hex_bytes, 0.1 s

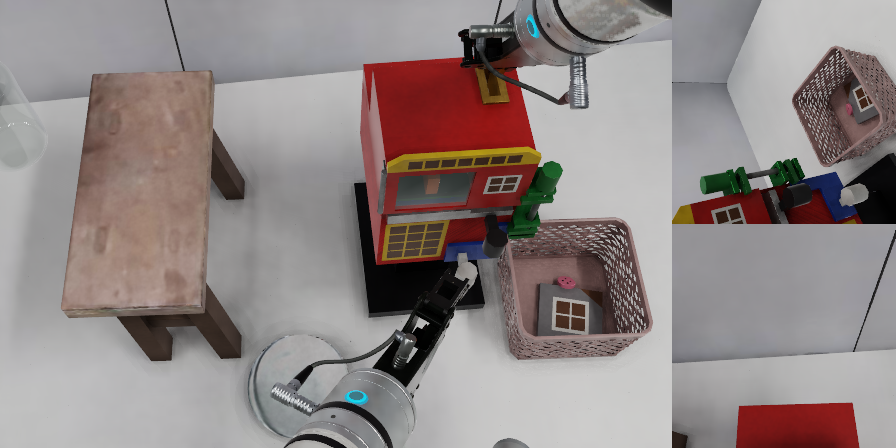R 133 497 411, -4 87 50, 100 1 8, 6. L 83 592 229, 43 59 69, -31 81 -50, 47. Camera 834, 0 88 47, 100 0 0

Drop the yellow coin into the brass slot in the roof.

7F1800807800800800FFF800800800800800800355
